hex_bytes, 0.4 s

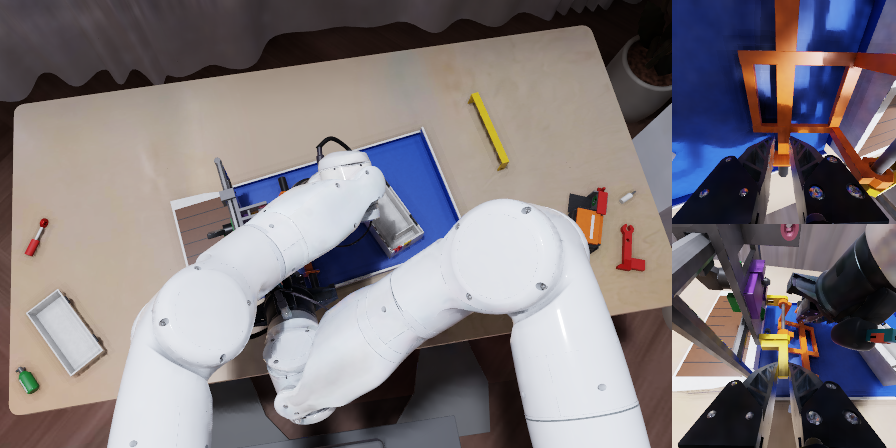R -84 909 208, -21 72 67, 95 -2 31, 12. L -82 968 358, -40 89 22, -90 -32 -30, 14. Camera 999, 0 95 32, 100 0 0

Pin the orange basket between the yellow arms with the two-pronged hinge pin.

82C80E8137F9809807B037F97FD7FF807802805AB6
